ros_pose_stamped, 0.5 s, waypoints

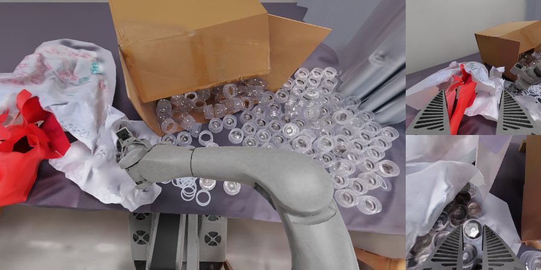R 550 143 25, 50 39 -77, 61 -79 0, 43. L 270 339 349, 93 2 -37, -9 -96 -28, 118. Camera 264 -147 690, 45 1 -89, 2 -100 -1
right_pose: {position: {x: 0.5503, y: 0.1425, z: 0.0248}, orientation: {x: -0.890, y: -0.305, z: -0.321, w: 0.111}}
right_gripper: {position: 0.0427}
left_pose: {position: {x: 0.2696, y: 0.3385, z: 0.3486}, orientation: {x: -0.820, y: 0.117, z: -0.553, w: 0.090}}
left_gripper: {position: 0.1184}

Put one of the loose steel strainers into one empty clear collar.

right_pose: {position: {x: 0.5317, y: 0.0996, z: 0.0987}, orientation: {x: -0.889, y: -0.307, z: -0.322, w: 0.110}}
right_gripper: {position: 0.0394}
